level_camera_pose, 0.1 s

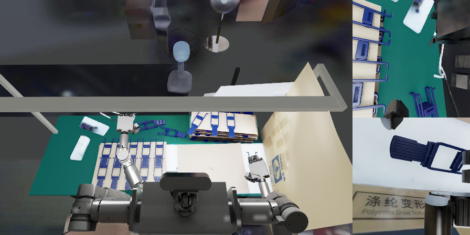R 502 1311 431, 31 95 -1, -42 13 -90, 106, tips -59 -36 150, -94 -157 147, -69 -176 144, -6 -90 64. L -334 1192 713, -1 100 6, -50 -6 87, 84, tips -58 67 139, -76 159 130, -56 189 129, -11 105 33. Camera 1370, -1 84 55, 100 1 0
R626828358531595499458513410106t500500500i500500500m500500500r500500500 L416798428499600506450494587084t500500500i500500500m500500500r500500500

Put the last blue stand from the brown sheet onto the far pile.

R632828356536593495456512411108t500499500 L416797428499600506451494587087i500499500m500499500
